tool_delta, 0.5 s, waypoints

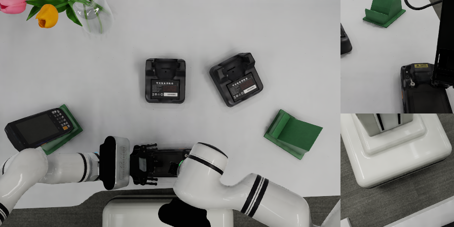R 41 844 -61, -3 100 -9, -94 0 34, 0. L -27 840 -36, 71 70 0, 1 -1 -100, 0. Camera 878, 0 99 10, 100 0 0

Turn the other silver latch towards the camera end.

R498496502507500428500 L497501501500499500500
